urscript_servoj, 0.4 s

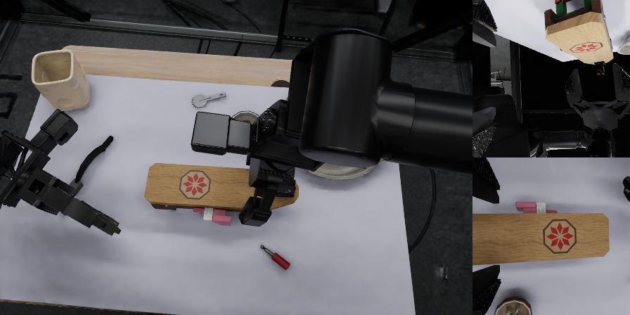R joints -96 -26 90 -109 -74 73 16, 383 23 118, 1 28 -96, 100 -2 0, 82. L joints -78 66 -99 -85 79 59 -90, 282 221 155, -40 -91 -10, -12 -6 99, 82. Camera 155 21 759, 41 3 -91, 7 -100 0
servoj([-1.6681, -0.4460, 1.5720, -1.9076, -1.2992, 1.2655, 0.2784]) # right
rq_move(0) # right
servoj([-1.3533, 1.1572, -1.7350, -1.4897, 1.3701, 1.0378, -1.5636]) # left
rq_move(2) # left

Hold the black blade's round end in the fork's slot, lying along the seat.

servoj([-1.7458, -0.4640, 1.5773, -1.9182, -1.4641, 1.2830, 0.1875]) # right
servoj([-1.3782, 1.1787, -1.7179, -1.4998, 1.3753, 1.0582, -1.4934]) # left
rq_move(0) # left
